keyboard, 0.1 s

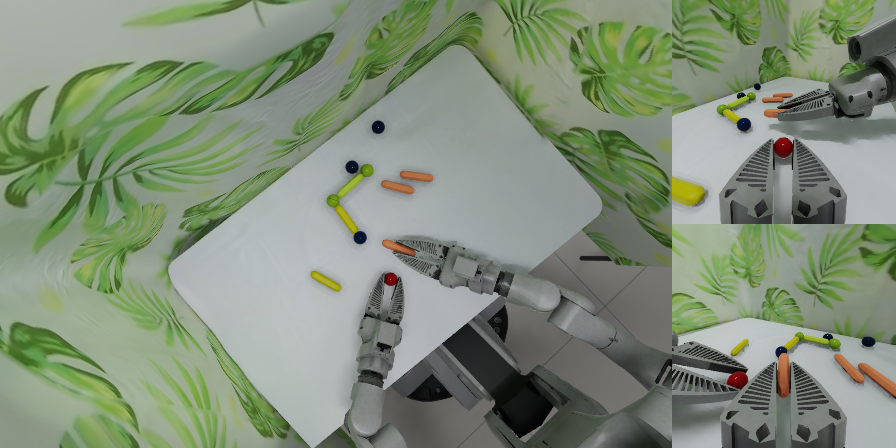R 158 1104 18, -87 36 32, 35 1 94, 22. L 135 1120 -63, 24 48 84, 96 1 -28, 33. Camera 1160, 0 100 7, 100 0 0

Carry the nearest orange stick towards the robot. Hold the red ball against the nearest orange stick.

R> d3 r1 s2 q4 x11 L> f3 x10
